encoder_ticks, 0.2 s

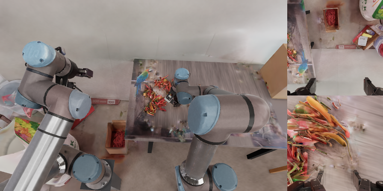R joints 95 -72 119 -137 -91 -102, 488 -132 13, 0 0 -100, -96 -29 0, 58. L joints 73 -127 113 -102 -81 -15, 368 374 410, 48 1 -88, 0 100 1, 88. Camera -111 47 1011, 54 3 -84, 6 -100 0
3126,1234,3399,489,1017,892,58,2875,603,3331,886,1126,1881,88

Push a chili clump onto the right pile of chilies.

3057,1247,3377,496,1017,811,58,2875,603,3331,886,1126,1881,88
